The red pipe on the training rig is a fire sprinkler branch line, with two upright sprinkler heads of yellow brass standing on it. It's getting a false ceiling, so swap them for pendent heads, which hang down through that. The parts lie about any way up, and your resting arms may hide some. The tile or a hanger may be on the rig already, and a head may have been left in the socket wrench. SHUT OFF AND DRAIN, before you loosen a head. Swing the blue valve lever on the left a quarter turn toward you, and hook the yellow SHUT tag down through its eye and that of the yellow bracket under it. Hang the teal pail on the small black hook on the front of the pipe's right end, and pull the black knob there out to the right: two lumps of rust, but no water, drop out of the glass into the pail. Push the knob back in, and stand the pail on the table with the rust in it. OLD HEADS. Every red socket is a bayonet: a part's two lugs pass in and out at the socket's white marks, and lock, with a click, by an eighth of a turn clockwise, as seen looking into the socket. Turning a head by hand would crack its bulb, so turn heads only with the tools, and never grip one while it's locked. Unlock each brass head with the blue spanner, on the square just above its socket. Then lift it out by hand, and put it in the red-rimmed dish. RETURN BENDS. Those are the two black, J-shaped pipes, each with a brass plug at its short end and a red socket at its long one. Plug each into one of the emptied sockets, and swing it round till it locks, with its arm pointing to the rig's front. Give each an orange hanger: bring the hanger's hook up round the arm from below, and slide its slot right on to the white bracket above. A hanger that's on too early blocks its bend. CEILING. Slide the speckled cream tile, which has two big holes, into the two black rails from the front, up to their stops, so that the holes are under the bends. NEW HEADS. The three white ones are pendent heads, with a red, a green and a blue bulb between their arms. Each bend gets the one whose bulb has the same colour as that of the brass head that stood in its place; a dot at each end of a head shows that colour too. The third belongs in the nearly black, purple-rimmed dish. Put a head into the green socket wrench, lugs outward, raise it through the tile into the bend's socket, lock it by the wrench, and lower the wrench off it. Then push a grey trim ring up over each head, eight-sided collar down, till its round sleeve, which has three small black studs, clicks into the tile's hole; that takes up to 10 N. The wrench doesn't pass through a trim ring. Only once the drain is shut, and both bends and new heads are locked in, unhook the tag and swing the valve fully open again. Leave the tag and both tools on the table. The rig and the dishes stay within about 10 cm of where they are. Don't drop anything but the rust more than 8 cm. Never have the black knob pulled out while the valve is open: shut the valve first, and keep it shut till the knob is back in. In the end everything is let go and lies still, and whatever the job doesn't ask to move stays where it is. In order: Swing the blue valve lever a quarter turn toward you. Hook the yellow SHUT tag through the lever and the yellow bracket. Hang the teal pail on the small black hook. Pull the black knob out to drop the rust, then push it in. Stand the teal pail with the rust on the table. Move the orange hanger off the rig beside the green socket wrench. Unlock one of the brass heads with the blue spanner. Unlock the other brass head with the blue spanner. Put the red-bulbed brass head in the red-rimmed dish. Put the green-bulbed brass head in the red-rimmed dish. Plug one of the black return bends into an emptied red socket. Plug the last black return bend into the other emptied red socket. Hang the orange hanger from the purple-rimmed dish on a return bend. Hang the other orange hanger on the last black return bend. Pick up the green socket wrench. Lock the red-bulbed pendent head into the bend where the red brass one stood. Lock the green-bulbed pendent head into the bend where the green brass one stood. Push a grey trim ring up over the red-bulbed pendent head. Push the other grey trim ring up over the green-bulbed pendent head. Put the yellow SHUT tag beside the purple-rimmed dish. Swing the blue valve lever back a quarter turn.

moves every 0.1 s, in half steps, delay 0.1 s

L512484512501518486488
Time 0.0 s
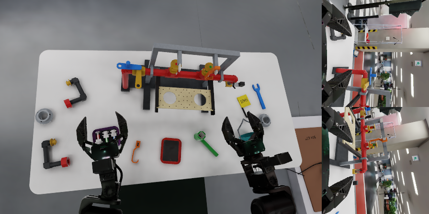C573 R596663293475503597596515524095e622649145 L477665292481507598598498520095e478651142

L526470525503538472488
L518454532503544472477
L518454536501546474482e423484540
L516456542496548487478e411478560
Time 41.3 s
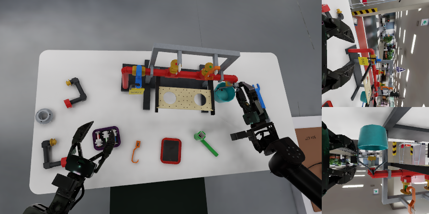C573 R616679324469500595500400500036e664632195 L481667279537510592593501462065e432616152

R509496463497502507505
R509490453495504513505
R499484443491508525511
R494478438485514536509
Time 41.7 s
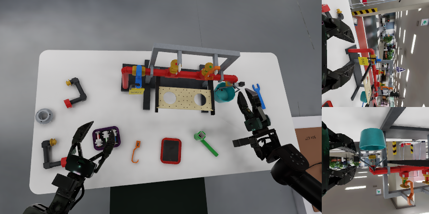C573 R617678317471500596508400503041e668630190 L481667279537510592593501462065e432616152

R483472440483516548517
R476472444480518553514
R475480459479518555520
R473486468481516557515
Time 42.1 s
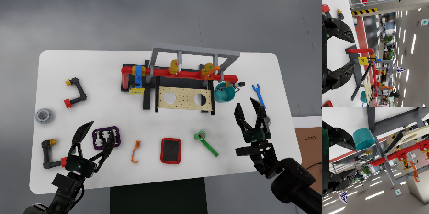C573 R614674305483507598544411514058e670628181 L481667279537510592593501462065e432616152

R477502483481516557520
R477510493483518558514e460544464
R478522506483518558516e447554469
R479534514482516560511
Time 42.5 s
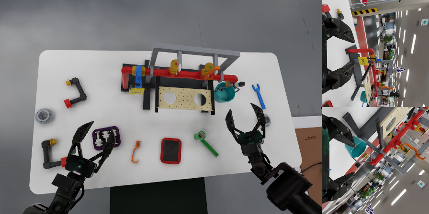C573 R608676302490516598578441518079e664635175 L481667279537510592593501462065e432616152

R484546530485516556511
R485554538485516554507
R489550539487514546506
R493544537490512539500
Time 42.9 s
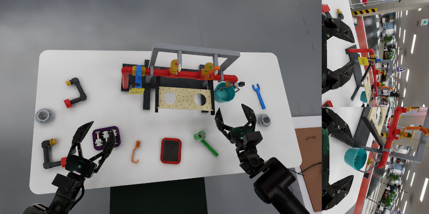C573 R603687307491525596597480514091e652645173 L481667279537510592593501462065e432616152

R497532528493510527500
R499522518495508517500
R500508510498504510500
R503502505
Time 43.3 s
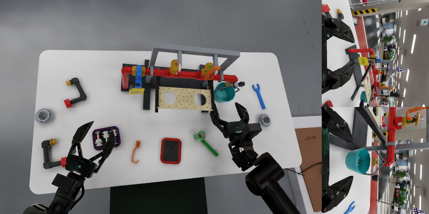C573 R601693311492529595600499509093e644650175 L481667279537510592593501462065e432616152

R506498503
R504498503
R504498503
hold
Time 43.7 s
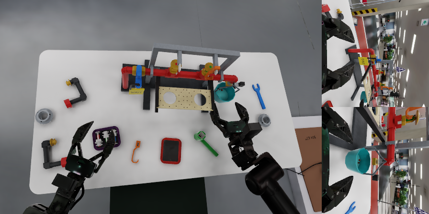C573 R601693312492528596600500508093e643650175 L481667279537510592593501462065e432616152

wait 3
R502506519500508500500
R503512537500516500500
R498512544502514500500
R496512544502510500500
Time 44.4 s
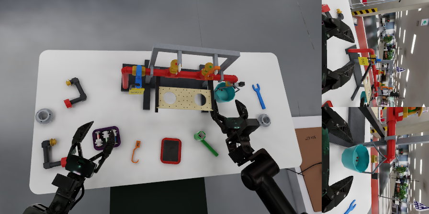C573 R603694317499528596600500501093e639652179 L481667279537510592593501462065e432616152

R500510533
R498504520
R498504512
R497502507
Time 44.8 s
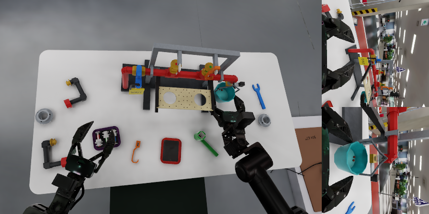C573 R603696323503528596600500497093e635654184 L481667279537510592593501462065e432616152

R495500503500498500464
R496500499500498500464
R498500500500500498469
R498502500498500498475
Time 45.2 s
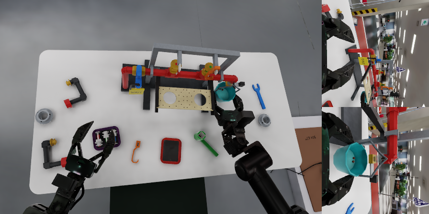C573 R603696324502527596600501498084e634654184 L481667279537510592593501462065e432616152

R498502500498500500475
R496500499500498500475
R497484495
R498470491
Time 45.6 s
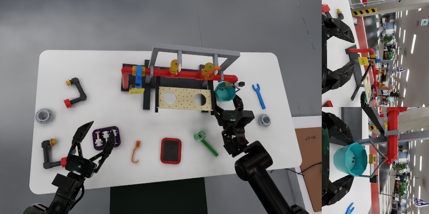C573 R602695324502528596600500498084e635654184 L481667279537510592593501462065e432616152

R501476484
R504490478
R505500476
R503498486
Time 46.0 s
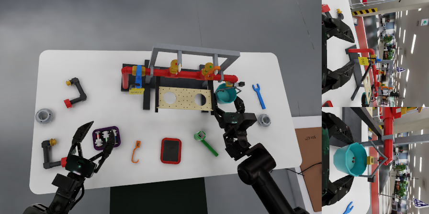C573 R602692320501528596600500499084e637653182 L481667279537510592593501462065e432616152

R504498489
R504496489
R505496487
R505496487
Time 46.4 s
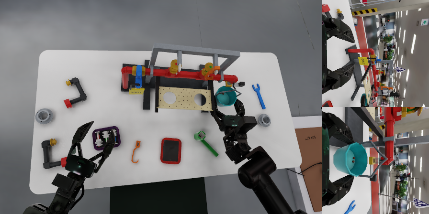C573 R601693317501528596600500499084e638653179 L481667279537510592593501462065e432616152

R505496485
R506496491
R505496497
R506496501
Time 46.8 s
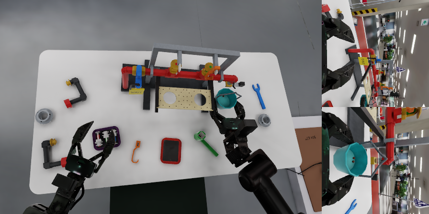C573 R601693315501528596600500499084e638653177 L481667279537510592593501462065e432616152

R506496501
R504498501
hold
hold
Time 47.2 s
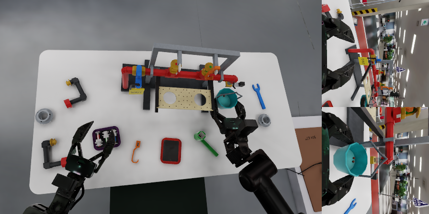C573 R602692315501528596600500499084e639652177 L481667279537510592593501462065e432616152

hold
R527522495500496502490
R553544488499492504490
R564562486498494502490
R551564487498496502490
R532554492
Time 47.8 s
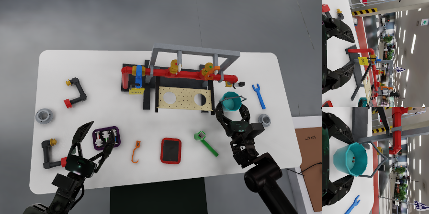C573 R610700313496527596600502504084e642651175 L481667279537510592593501462065e432616152

R520546494496498499490
R505532497
R500520500
R494510501
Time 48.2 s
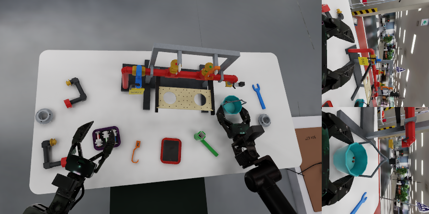C573 R615707312495529596600502504084e642651176 L481667279537510592593501462065e432616152

R494504501
R494502501
R494502501
R494502499
R494502499
R496502499
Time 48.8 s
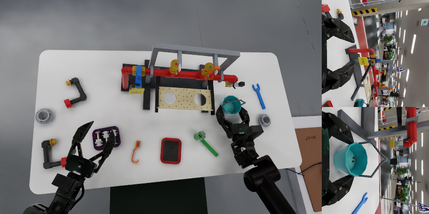C573 R615708312495529596600502505084e641651176 L481667279537510592593501462065e432616152

hold
hold
hold
R500500500500500500514
R500500500500500500512
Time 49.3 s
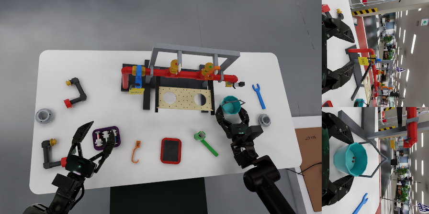C573 R614708312495529596600502505084e641651176 L481667279537510592593501462065e432616152

R500500500500500500510
R500502500500500500506
hold
hold
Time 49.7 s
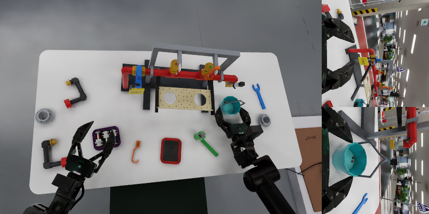C573 R614708312495528596600503505095e641651176 L481667279537510592593501462065e432616152

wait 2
R501498496
R499498494
R500494478
R505490464
R506484446
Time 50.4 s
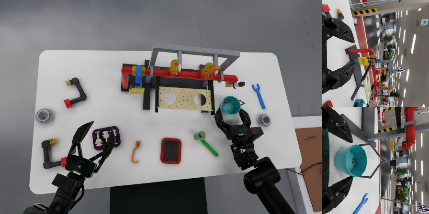C573 R613707310494528596600503505095e642651173 L481667279537510592593501462065e432616152

R507476434
R497460432506502499495
R488444437511502498495
R472420446515502495487
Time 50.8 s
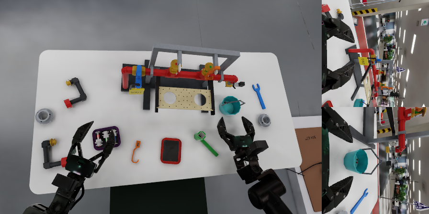C573 R613701297495525597600502505093e646647163 L481667279537510592593501462065e432616152

R460400456520504494489
R445388467523504494481
R438386474527504495485
R431388487531504498478e459516482
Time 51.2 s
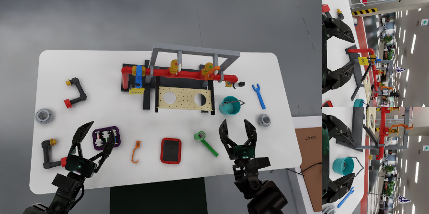C573 R605679290499509600600495501077e646645156 L481667279537510592593501462065e432616152

R427392496533502500484e448526494
R426402514534504502478
R423406530538502501484
R417424549540500504482
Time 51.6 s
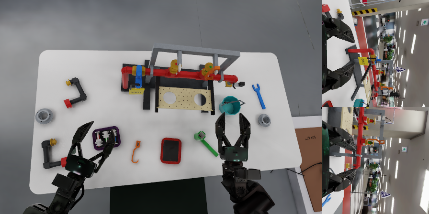C573 R589657290501484599600494498053e636650158 L481667279537510592593501462065e432616152

R418436564540500506488
R426454569533498506489e443528627
R434466569529498506494e454512634
R451478552522498502495
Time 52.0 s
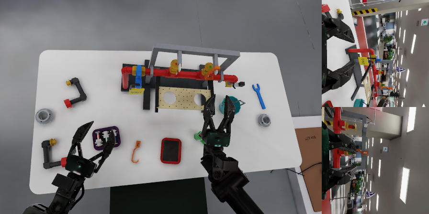C573 R574645302503458591600499497038e623657177 L481667279537510592593501462065e432616152

R463484536516498503500
R486496518506500501500e494494544
R496500509e510496522
hold
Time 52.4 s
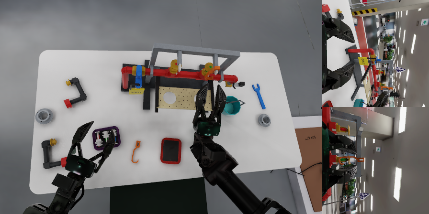C573 R568642308502450587600500497034e618657191 L481667279537510592593501462065e432616152

hold
hold
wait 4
R503490515493502497500
R505480529483504493500
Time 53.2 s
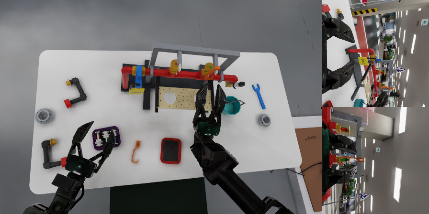C573 R568642309502452588600499497034e619657192 L481667279537510592593501462065e432616152

R506470532487504495500
R506470532490502498500e526492523
R505480525e528488534
R497478516
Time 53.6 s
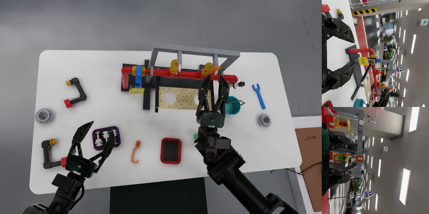C573 R569639316503461592600496495034e623656192 L481667279537510592593501462065e432616152

R494492509
R498496508
R499500506500500500466e507494516
R500500502500500500466e508496514
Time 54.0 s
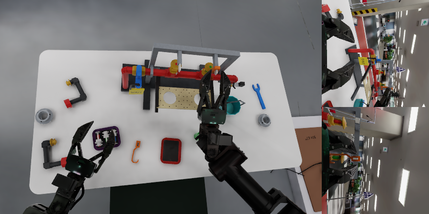C573 R569637318503460592600496495029e624655195 L481667279537510592593501462065e432616152

R496500499500498498476
R502500500500500500485
R502500500500500500485
R502500500500500500485
R502500490
R500500478
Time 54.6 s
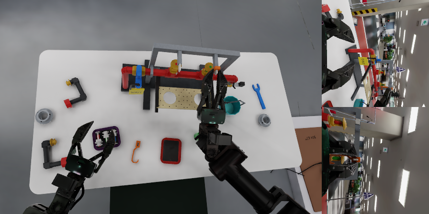C573 R568637318502460592600496496016e625654196 L481667279537510592593501462065e432616152

R501502472
R501502472
R501502474e517496495
R501502476e516496499
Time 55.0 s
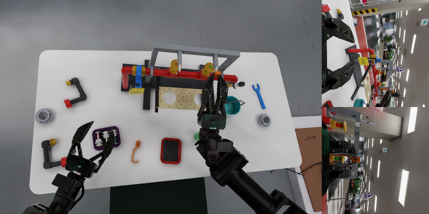C573 R569637313502460592600496496016e627655193 L481667279537510592593501462065e432616152

R496500481
R494498489
R496502489
R497500485
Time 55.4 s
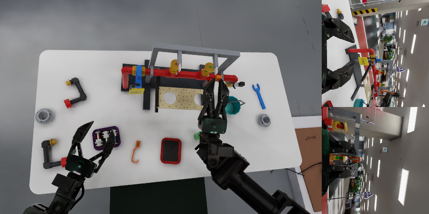C573 R569637310503460592600496495016e630654193 L481667279537510592593501462065e432616152

R497502483
R497502483
R498502489
R497500495
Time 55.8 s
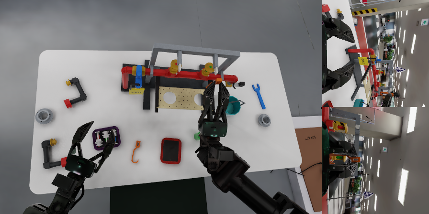C573 R569637307503460592600496495016e631654191 L481667279537510592593501462065e432616152

hold
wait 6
R511518465498496498490
R521538431495490493490
R530554410492488490490
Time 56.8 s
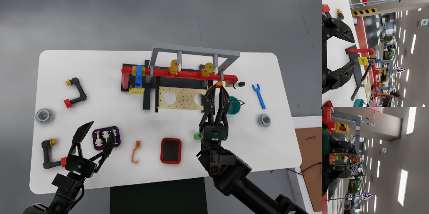C573 R570638302500461592600494498016e634653188 L481667279537510592593501462065e432616152

R531554402494488491490
R531558404490486490490
R532562410486486489490
R534564431478488490490e559454446
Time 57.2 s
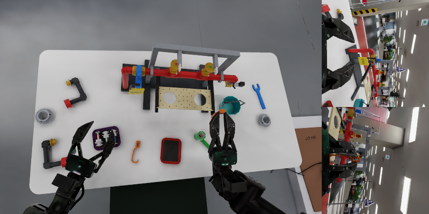C573 R576649283489467594599487508016e649647176 L481667279537510592593501462065e432616152

R535570448469490490490e558452454
R538570473461492490490
R536572491453492491490
R535566499453492491490
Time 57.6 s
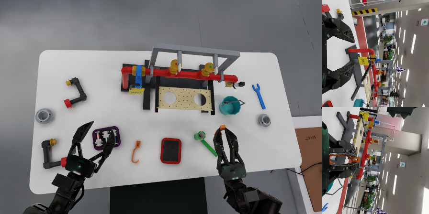C573 R583665274480493598597484519016e662636169 L481667279537510592593501462065e432616152

R535564501453492489490
R534564502451492489490
R534562504451492491490
R533560506453492491490e528456532
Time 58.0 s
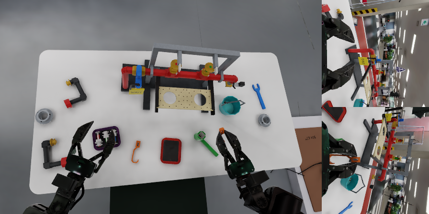C573 R591682273476532591595487530016e672624173 L481667279537510592593501462065e432616152

R535558511455494489490e520468534
R536556515455494489490
R535556517455492489490
R536552525458494488490
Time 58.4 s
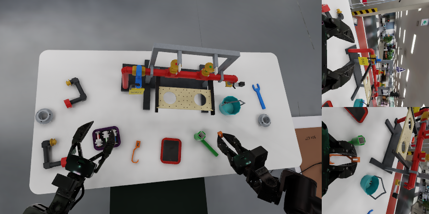C573 R597698272474566570592494539016e676618181 L481667279537510592593501462065e432616152

R533548529458494488490
R510524541465492489490
R494506550472490486490
R474496548480490488490
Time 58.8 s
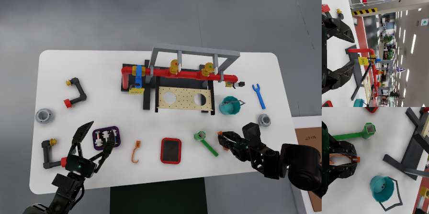C573 R602709274478587544589499546016e671623194 L481667279537510592593501462065e432616152

R469492553488492489490
R475504536493494493490
R483512523
R494518509
